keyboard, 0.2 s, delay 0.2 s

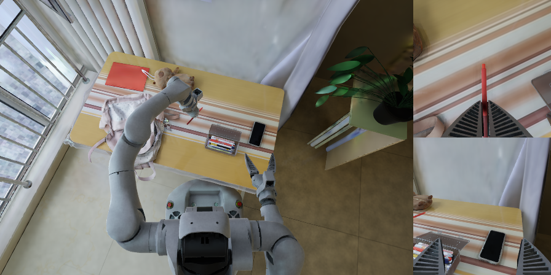R 264 1079 286, 0 38 93, 100 -1 1, 119. L -60 1205 559, 12 98 14, 78 -1 -63, 7. Camera 1277, 1 94 33, 100 -1 0

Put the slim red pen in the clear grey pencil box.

L> d16 r1 s14 e7 x7
